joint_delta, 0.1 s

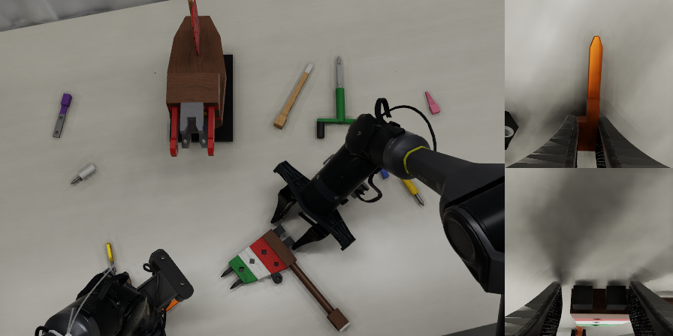R joints 18 124 -66 46 58 44, 273 -70 18, -31 54 -78, -85 -52 -1, 47. L joints -38 94 -30 -2 31 23, 161 172 14, 0 0 -100, -86 -52 0, 14. Camera 76 18 904, 33 -4 -94, -13 -99 0

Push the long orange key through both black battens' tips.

R502502505508501499501 L500500500500500500489
